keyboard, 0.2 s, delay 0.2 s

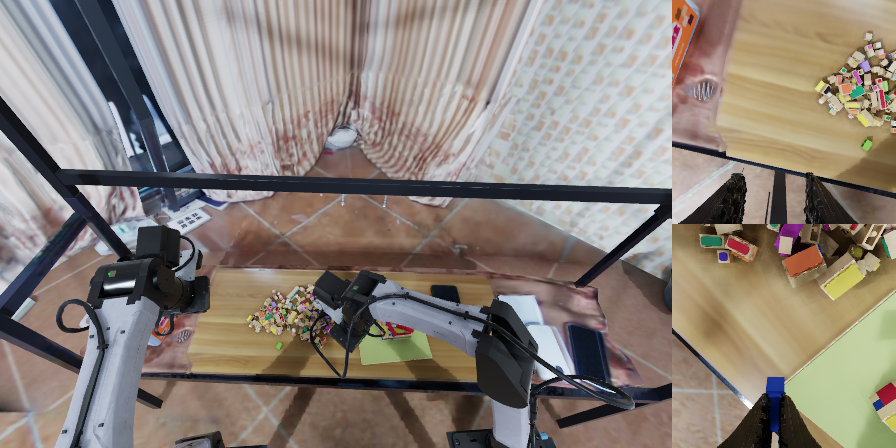R 41 751 288, -5 100 4, 65 1 76, 6. L -295 593 306, -6 93 36, 98 0 18, 31. Camera 843, 1 74 67, 100 -1 0

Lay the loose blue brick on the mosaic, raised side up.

R> d24 r1 w13 q8 l1 x4 L> x1
